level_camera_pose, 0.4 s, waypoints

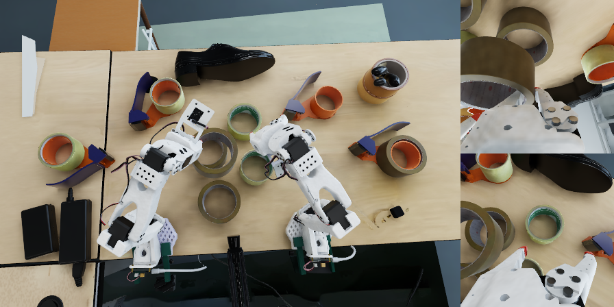R 72 543 201, -29 84 47, 83 -3 56, 67. L -73 550 184, 27 84 48, -84 -4 54, 8. Camera 696, 2 96 26, 100 -2 0
R518636300471584547583497556067 L482637296527584548416496554008

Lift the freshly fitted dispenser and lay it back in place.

R527642310483586548595501532068 L477633298524582552411498545000
